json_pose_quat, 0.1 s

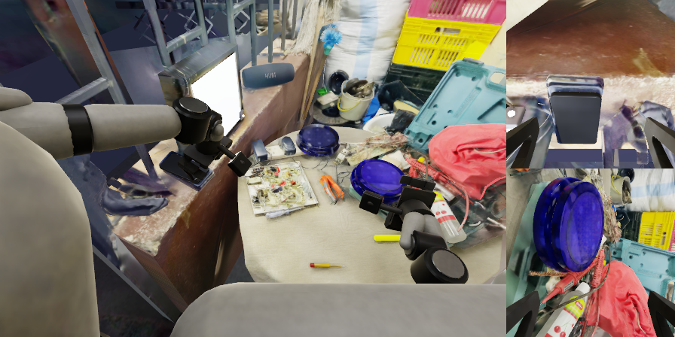R 453 -306 181, 86 -23 -46, 44 -13 89, 89. L 503 196 228, 12 25 -96, -90 44 0, 89. Base. Camera 62 61 697, 68 1 -73, 1 -100 -1
{"right": {"position": [0.453, -0.306, 0.181], "rotation": [0.412, 0.680, 0.516, 0.318], "gripper": 0.089}, "left": {"position": [0.503, 0.196, 0.228], "rotation": [0.118, -0.522, 0.841, 0.073], "gripper": 0.089}, "base": [0.000, 0.000, 0.000]}

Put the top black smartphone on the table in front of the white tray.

{"right": {"rotation": [0.413, 0.680, 0.516, 0.319], "gripper": 0.090}, "left": {"position": [0.527, 0.213, 0.229], "rotation": [0.132, -0.508, 0.847, 0.082]}}
